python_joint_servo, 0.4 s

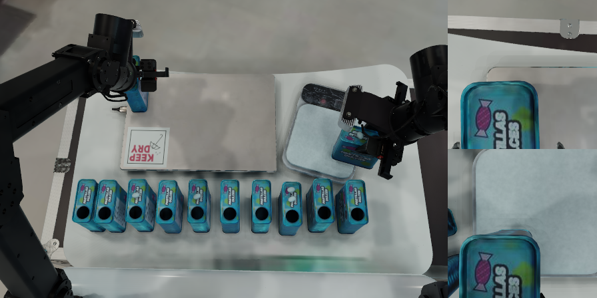R joints 5 91 59 -47 -22 -66, 300 -214 136, 10 39 -92, 96 -29 -2, 35. L joints -12 108 70 -22 -8 -11, 443 228 107, 46 2 -89, 3 -100 -1, 51. Camera 0 1 872, 36 5 -93, 3 -100 -4
right.servo_j([0.081, 1.583, 1.029, -0.815, -0.385, -1.147])
right.gripper.move(0.035)
left.servo_j([-0.215, 1.893, 1.217, -0.377, -0.141, -0.200])
left.gripper.move(0.051)

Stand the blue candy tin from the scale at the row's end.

right.servo_j([0.052, 1.056, 0.590, -0.642, -0.132, -0.276])
right.gripper.move(0.023)
